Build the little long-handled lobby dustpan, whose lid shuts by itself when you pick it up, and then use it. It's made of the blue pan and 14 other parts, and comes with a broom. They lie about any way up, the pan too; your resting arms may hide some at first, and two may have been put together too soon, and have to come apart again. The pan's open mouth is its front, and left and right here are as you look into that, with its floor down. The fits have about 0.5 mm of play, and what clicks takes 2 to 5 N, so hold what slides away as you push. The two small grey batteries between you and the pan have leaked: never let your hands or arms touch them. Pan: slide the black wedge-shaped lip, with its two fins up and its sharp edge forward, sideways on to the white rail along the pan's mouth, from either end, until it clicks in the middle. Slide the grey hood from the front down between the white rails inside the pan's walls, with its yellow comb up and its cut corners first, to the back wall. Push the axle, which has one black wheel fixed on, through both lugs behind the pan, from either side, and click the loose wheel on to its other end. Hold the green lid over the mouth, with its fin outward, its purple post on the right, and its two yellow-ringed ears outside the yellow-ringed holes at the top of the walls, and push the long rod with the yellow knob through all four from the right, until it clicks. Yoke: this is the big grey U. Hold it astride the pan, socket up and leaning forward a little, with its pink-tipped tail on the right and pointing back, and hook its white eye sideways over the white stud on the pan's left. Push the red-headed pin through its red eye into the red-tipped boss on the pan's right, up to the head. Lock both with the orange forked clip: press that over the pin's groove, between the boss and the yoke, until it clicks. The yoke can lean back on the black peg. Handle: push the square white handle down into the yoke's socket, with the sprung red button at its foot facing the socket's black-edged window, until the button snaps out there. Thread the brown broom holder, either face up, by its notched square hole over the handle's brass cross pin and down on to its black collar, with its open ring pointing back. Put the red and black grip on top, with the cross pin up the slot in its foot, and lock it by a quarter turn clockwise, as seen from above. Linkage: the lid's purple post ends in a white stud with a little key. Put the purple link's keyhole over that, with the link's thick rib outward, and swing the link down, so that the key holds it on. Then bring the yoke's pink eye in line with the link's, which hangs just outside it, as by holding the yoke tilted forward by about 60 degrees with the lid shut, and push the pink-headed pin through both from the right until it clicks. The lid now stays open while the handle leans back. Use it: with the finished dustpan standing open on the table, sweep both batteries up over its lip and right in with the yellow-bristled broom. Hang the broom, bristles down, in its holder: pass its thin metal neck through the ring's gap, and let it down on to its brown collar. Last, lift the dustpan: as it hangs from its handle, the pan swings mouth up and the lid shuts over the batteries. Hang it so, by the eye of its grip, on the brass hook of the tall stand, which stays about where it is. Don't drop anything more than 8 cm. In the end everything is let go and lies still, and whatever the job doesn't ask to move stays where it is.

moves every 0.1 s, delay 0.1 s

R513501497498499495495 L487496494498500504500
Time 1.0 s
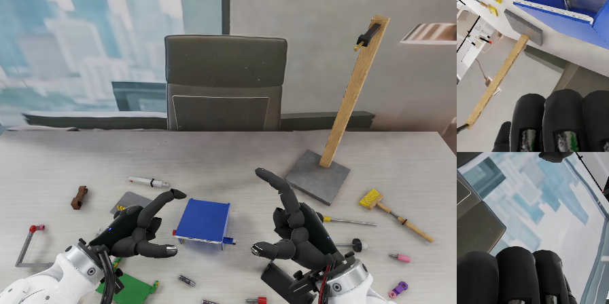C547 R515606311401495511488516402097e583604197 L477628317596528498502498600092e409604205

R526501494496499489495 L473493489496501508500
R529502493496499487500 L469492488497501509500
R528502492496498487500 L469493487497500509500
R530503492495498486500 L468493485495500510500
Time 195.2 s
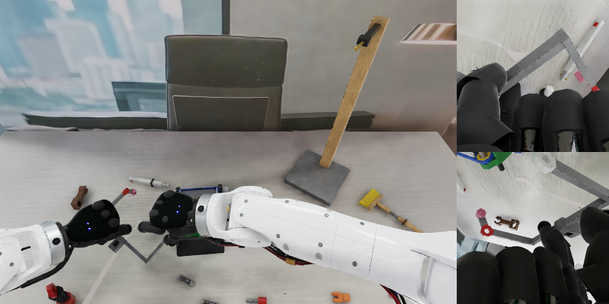C547 R466644323464591482579520442022e580590277 L436656329507599514558485580005e388590223

R494523495
R495519495
R496515496
R497513497500500499500
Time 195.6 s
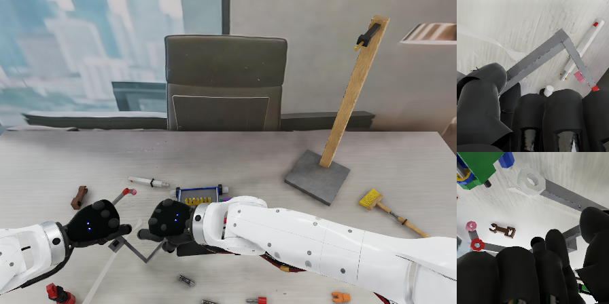C547 R464651322464591482579520442022e576593276 L436656329507599514558485580005e388590223

R498511497
R498508497
R498508498
R498508498
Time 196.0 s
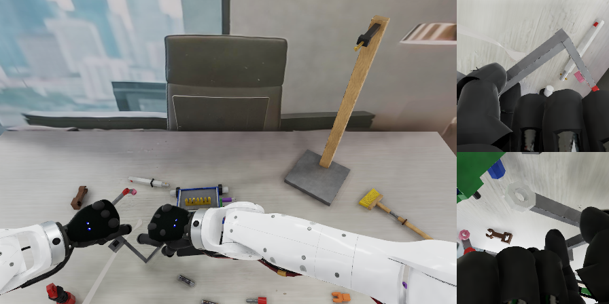C547 R463655322464592482579519441022e575594276 L436656329507599514558485580005e388590223

R498509498
R499508498
R499504498500500500479
R500502499500500500479
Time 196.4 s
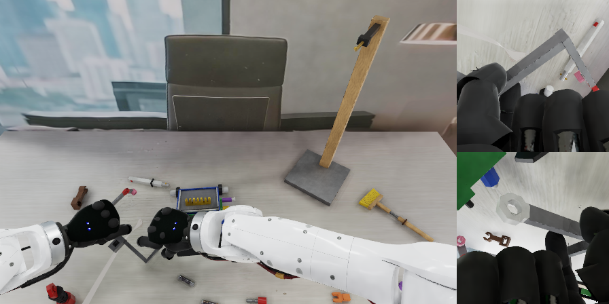C547 R463658322464592482579519441013e573594276 L436656329507599514558485580005e388590223

hold
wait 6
L500499501500500500514
L499498502500500500508
L499498502500500500512
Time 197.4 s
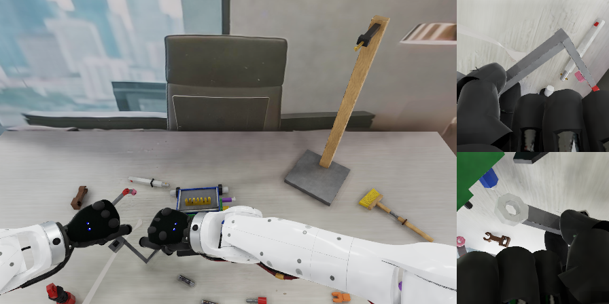C547 R463658321464592482579519441003e573595275 L437656329507599514559485580008e388590223

L499499502500500500510
L499499501500500500505
hold
hold
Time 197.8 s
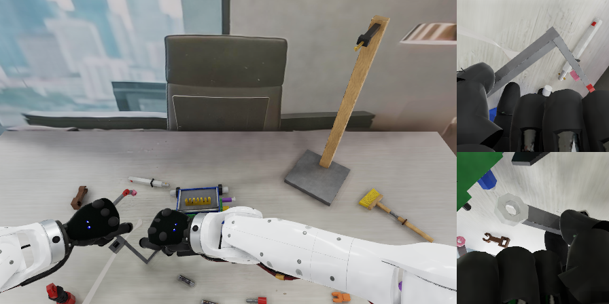C547 R463658321464592482579519441003e573595275 L436656330507599514559485580017e388590223

hold
L498494500
L496489501
L489478503
L485470504
L489480504
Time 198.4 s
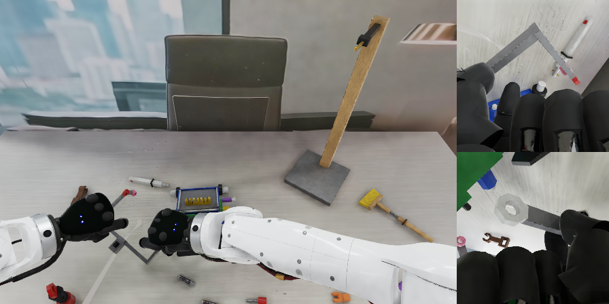C547 R463658321464592482579519441003e573595275 L434649330508599513558485580017e386587223

L495494501
L500501498
L500501499
hold
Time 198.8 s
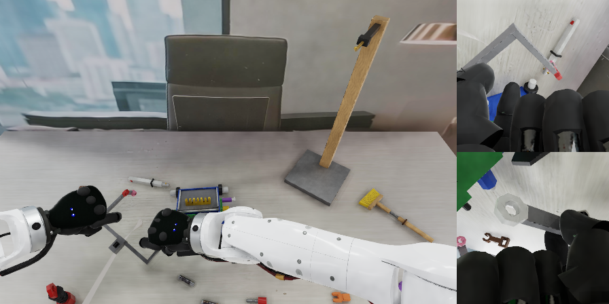C547 R463658321464592482579519441003e574595275 L432646331507599514558484580017e385585222

hold
R502497495496504506500 L502491497501495494500
R504494490492508511500 L504482494501490488500
R508496486491509513500 L504479492500489485507
R508496486491509513500 L504480491500489485507
R508496486491510513500 L504480491501488485507
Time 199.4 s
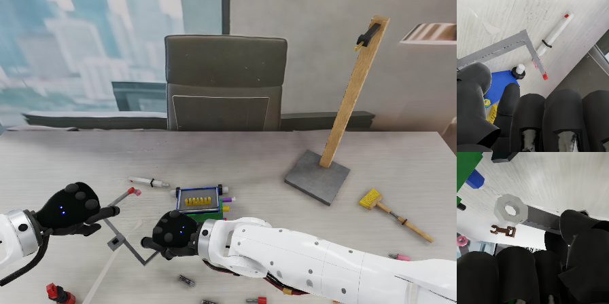C547 R464655318449583478569524432003e577598270 L434638329522596517544475586021e386585216

R508495486491510513500 L505480491501488485500
R508496485491509513500 L504483491500489485505
R507496485491509514500 L504485491500489485500
R505499490494505508500 L504489492501488485505
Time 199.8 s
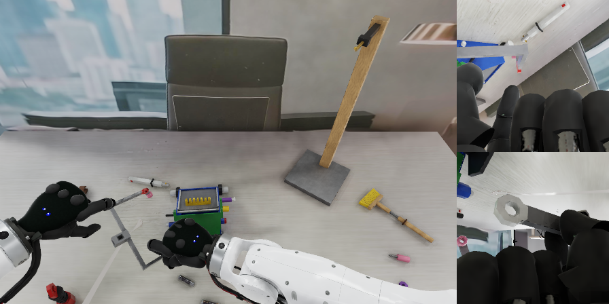C547 R466652313430568477553527420003e582601262 L436630326540589523523466591028e390587206

R502502495 L505491492501488485500
L505495491500488484500
L505497491500488484500
L505502491501488484500
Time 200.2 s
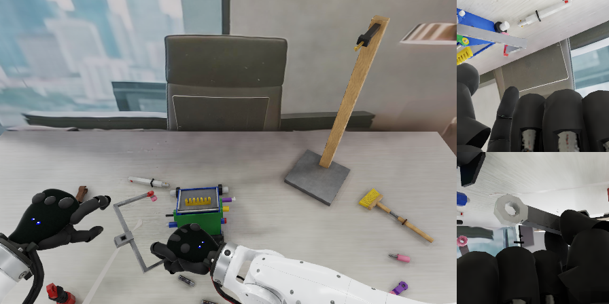C547 R467652311427564476550526418003e583603259 L438627323553578532499463593031e398591197

L506504492501489484500
L507509491500489484500
L506512492500488484500
L505513492500489485500
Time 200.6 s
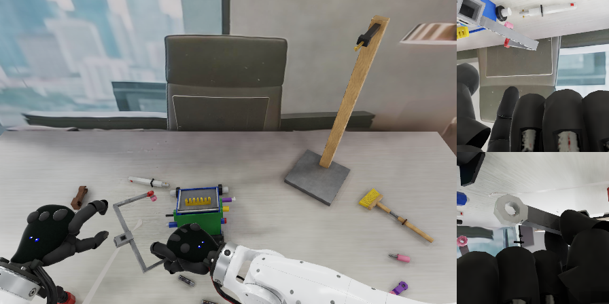C547 R467652311427564476550526418003e583603259 L440628320563564543476463590031e408595190

L505511493500491488500
L504509495500493490500
L502506497499496494500
L501506497499496495500
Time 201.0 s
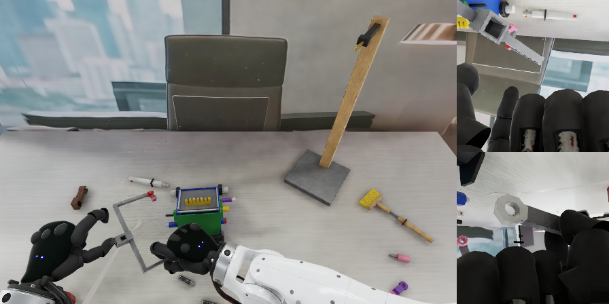C547 R467652311427564476550526418003e583603259 L441631318567553551460468586031e416598186

L502506496500495493500
L504507495500494492500
L503508496500494492500
L502505497500496495500
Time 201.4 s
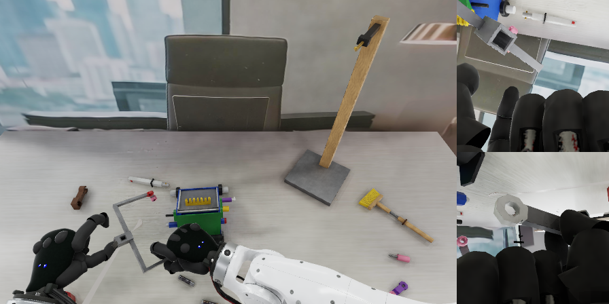C547 R467652311427564476550526418003e583603259 L442633317568547556452472583031e420598185

L501503499
hold
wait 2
L503506502
L505512504
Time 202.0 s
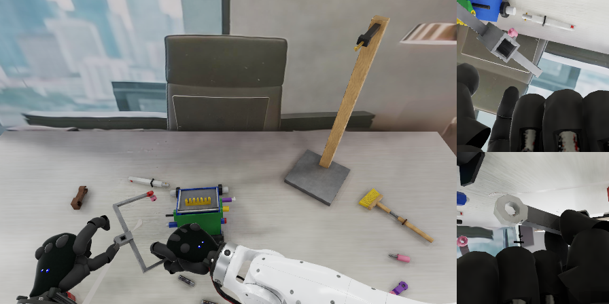C547 R467652311427564476550526418003e583603259 L443635317568545557449473582031e423599185

L505513505499499499500
L504508504
L504506504
L503506504
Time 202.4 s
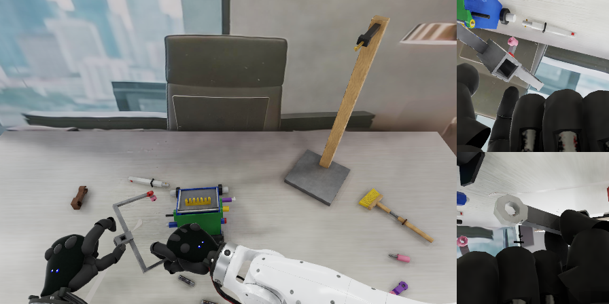C547 R467652311427564476550526418003e583603259 L444639318568545558448474582031e424601186

L503506503
L503506503
L504506503
L503505503
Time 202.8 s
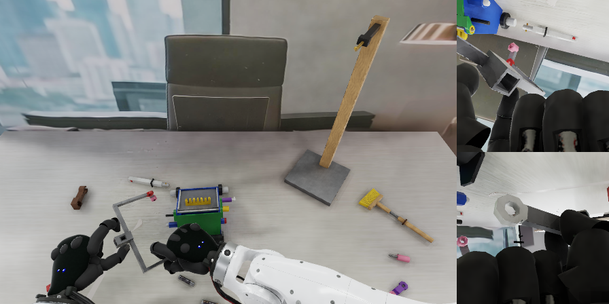C547 R467652311427564476550526418003e583603259 L445641319568545558448474582031e425602188

L502503502500499500467
L500501501500499500467
L500500501501500500487
L500500501501500500487
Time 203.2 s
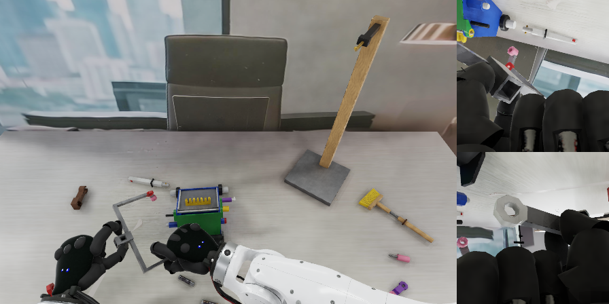C547 R467652311427564476550526418003e583603259 L446642320568545558448474581017e426603189

L500500501500500500487
hold
hold
hold
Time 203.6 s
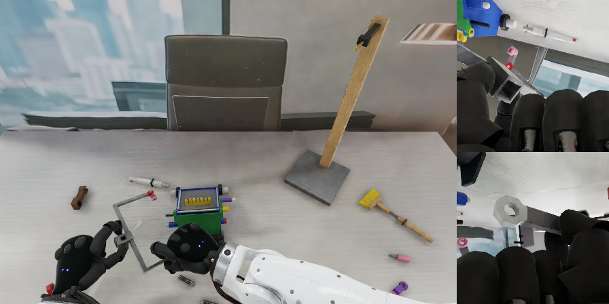C547 R467652311427564476550526417003e583603259 L446642320568545558448474581017e426603189

hold
R502501501500500500514
R503501501500500500509
R502501501500500500511
R502501501500501499510
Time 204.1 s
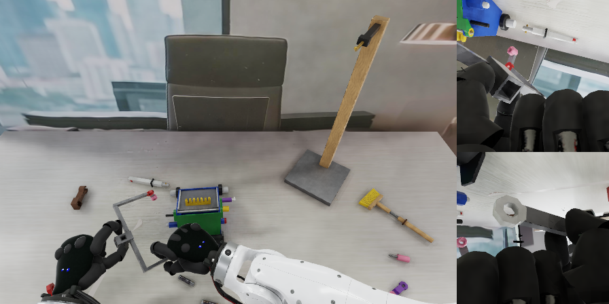C547 R467652311427564476550527418009e583603259 L446642320568545558448474581017e426603189

R501501501500501499505
hold
R501501501
hold
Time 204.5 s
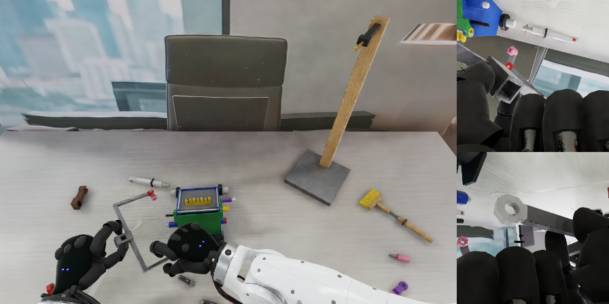C547 R467652311427564476550526417015e584602259 L446642320568545558448474581017e426603189

R503495501
R505489501
R511477503
R516468505
R512478506
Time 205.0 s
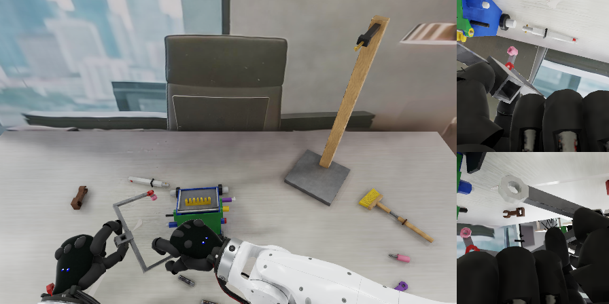C547 R470646311427564476550525417015e587601258 L446642320568545558448474581017e426603189

R505492503
hold
hold
hold
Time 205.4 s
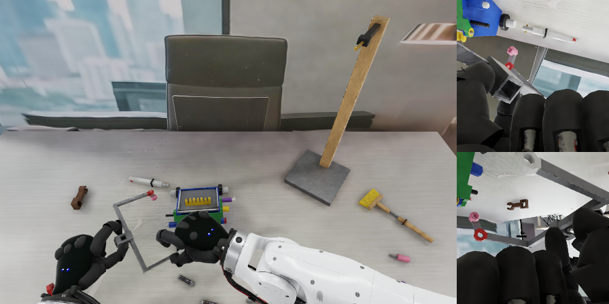C547 R472642313427564477550526417015e591598258 L446642320568545558448474581017e425603189

hold
R513505495498504500500 L504497499502504505490
R527509490496508500500 L507494499503507509490
R530512488496509500500 L508492499503508508490
R531512488496509499505 L509492499503508508490
R532512488495510499505 L509492499504509510490
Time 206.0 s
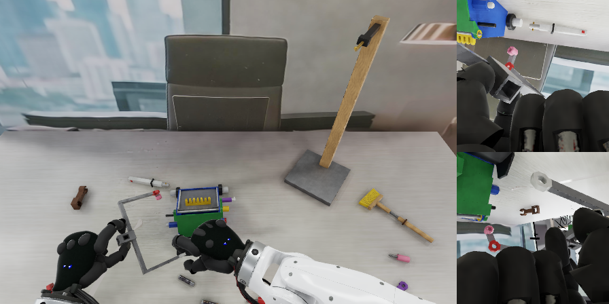C547 R481645310425563482541523411016e596597252 L448641320568550554458466584017e422602190

R530511489495509499500 L508492499504509509490
R530512488495509500500 L508491500504508509490
R532511487496510500500 L509491500504509510490
R530512487496509499500 L509492500503508509490
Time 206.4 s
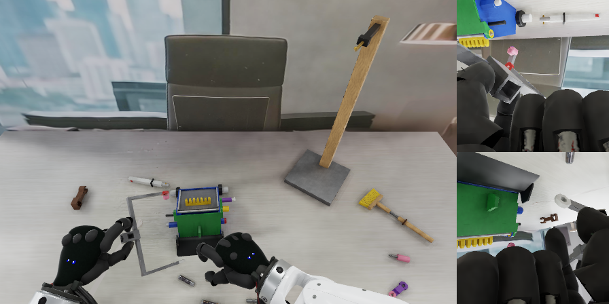C547 R493649306423563489528517405019e603594244 L452638319566557548474458587017e416601191

R530512487495509499505 L508492500503508509490
R533511488495510499505 L510491500504509509490
R530511488496509499500 L508491500504508509490
R530511488496509499500e509492480 L508492500503508509490
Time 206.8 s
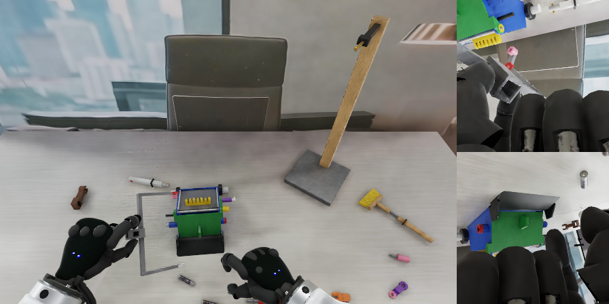C547 R506653302422563495515511402022e609590237 L455635319563564543490451587017e411599194

R532512488495510500500e509491480 L510492499503509510490
R530512487495510500500 L509492500504509509490
R529512487495509499505 L509492500504509509490
R531511487495509499505 L509492500504509510490
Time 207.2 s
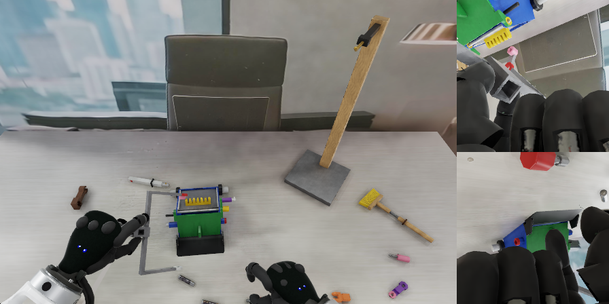C547 R518658298422563502501504400023e612587231 L458633319559571539507448585017e406598197

R530510488496509499500 L508492499503508508490
R516506493498505499500 L510493499504509510490
R504502497 L512493499505512513490
L513491500505513513490
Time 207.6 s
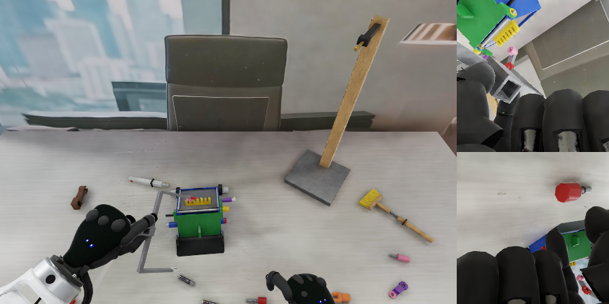C547 R527661295424564507491500400026e615583228 L462630318553577535526446580017e401596201

L512491500505512514490
L513491500505512514490
L513492499506513513490
L512493500506513513490
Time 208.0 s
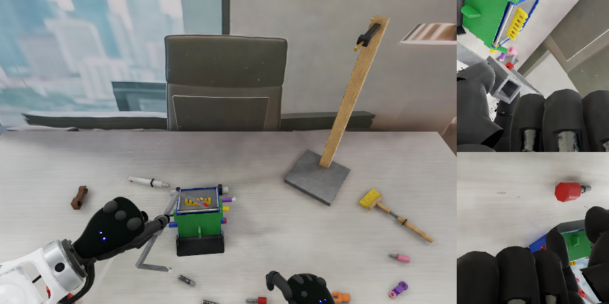C547 R527661295423564507491500400026e615583228 L467628318543585531550449570017e395593208

L513494500505513514490
L513493500506512514490
L513493500506512514490
L513495499505513513490
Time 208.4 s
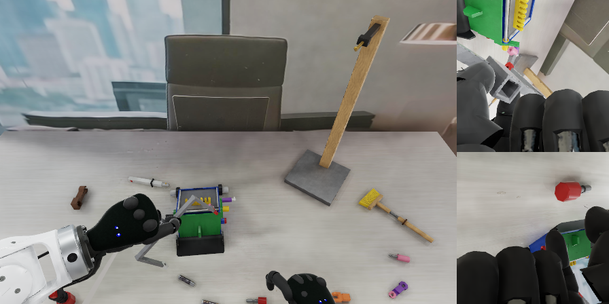C547 R527661295423564507491500400026e615583228 L472626317530590531571457556017e390591216

L513495500505513513490
L513496501506512514490
L513495501506512513490
L514495500505513513490
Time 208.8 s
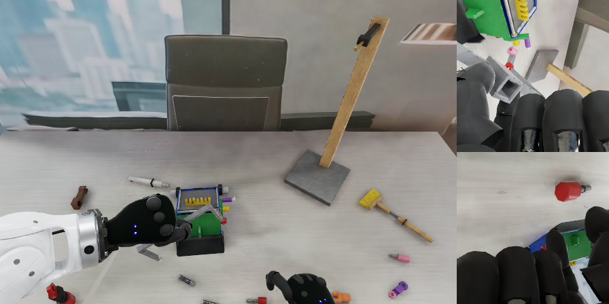C547 R527661295423564507491500400026e615583228 L477626317517593532587470540017e389590226

L514496500506513513490
L513495501506511512490
L512495500504510510490
L510495500504508508490e499493523
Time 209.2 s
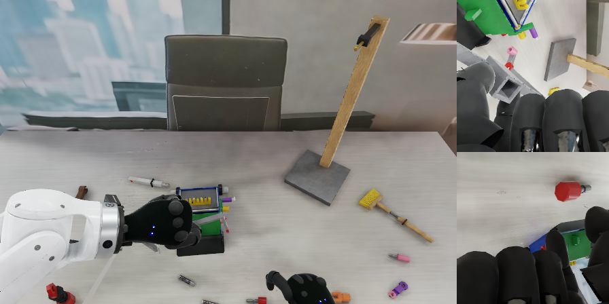C547 R527661295423564507491500400026e615583228 L481625316505593536596486523017e389590235

L509496500504508507490e498490523
L507498500503508508490
L508498500503508509490
L507498501503505506490
